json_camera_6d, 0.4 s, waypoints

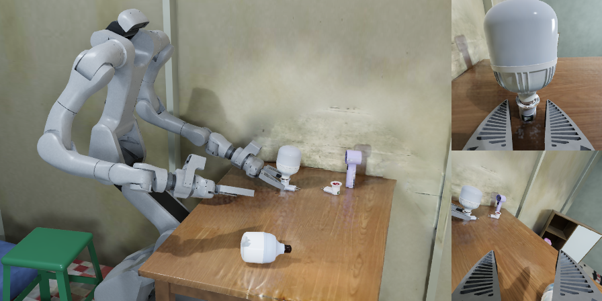R 55 139 1695, 91 18 37, 38 -8 -92, 119. L 240 131 2141, 85 48 -21, -39 33 -86, 71. Camera 885, 0 -94 -34
{"right": {"position": [0.055, 0.139, 1.695], "rotation": [0.134, -0.981, 0.138, 0.384, -0.077, -0.920], "gripper": 0.119}, "left": {"position": [0.240, 0.131, 2.141], "rotation": [0.345, -0.815, -0.466, -0.391, 0.326, -0.861], "gripper": 0.071}}

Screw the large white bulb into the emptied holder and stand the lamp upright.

{"right": {"position": [0.055, 0.139, 1.694], "rotation": [0.135, -0.982, 0.136, 0.386, -0.074, -0.919], "gripper": 0.120}, "left": {"position": [0.182, 0.087, 2.151], "rotation": [0.347, -0.811, -0.470, -0.398, 0.327, -0.857], "gripper": 0.072}}
